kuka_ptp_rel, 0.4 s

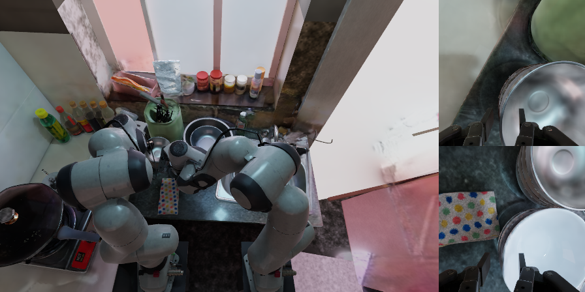R joints 32 13 13 -135 -25 160 -18, 402 165 109, 24 11 -96, 97 -10 23, 40. L joints 8 3 5 -144 -12 155 -4, 492 355 127, 17 -4 -98, 45 -89 12, 36. Camera -168 -5 1225, 54 -2 -84, 0 -100 3

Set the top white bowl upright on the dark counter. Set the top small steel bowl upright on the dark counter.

R: GRIP(0.0)
L: PTP_REL {A1 -0.10, A2 0.16, A3 0.09, A4 0.11, A5 -0.06, A6 0.05, A7 0.03}
L: GRIP(0.0)
